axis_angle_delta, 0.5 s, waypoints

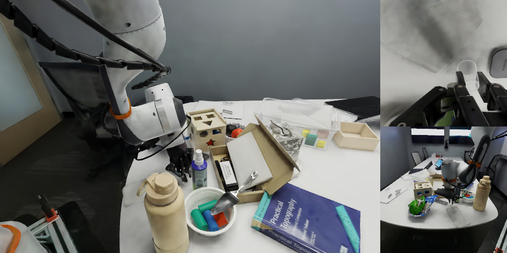R 457 68 30, 5 -26 -97, 98 19 0, 23. Camera 122 -326 565, 58 62 -53, 71 -70 -5

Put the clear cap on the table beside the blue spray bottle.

position: -0.1 0.0 0.1; rotation: 0.49 0.31 0.81 0.3; gripper: 4.2
